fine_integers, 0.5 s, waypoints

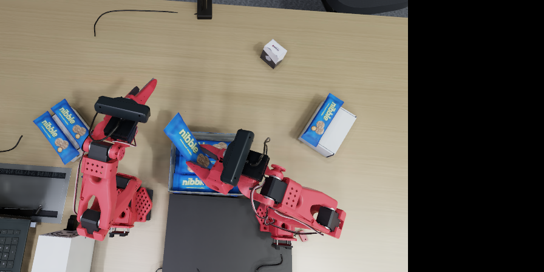R 82 21 226, 31 83 -46, -84 46 27, 35. L 216 145 230, 89 -16 -42, -13 80 -58, 49. Camera 3 -3 700, 25 2 -97, 7 -100 0
8223,2059,22610,-9543,19693,9207,3464,21574,14533,22963,-5250,19782,-5514,4948

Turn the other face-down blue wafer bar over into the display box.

9633,1129,19117,-14563,20196,4534,2755,23655,25657,17621,-7524,22814,-292,4960
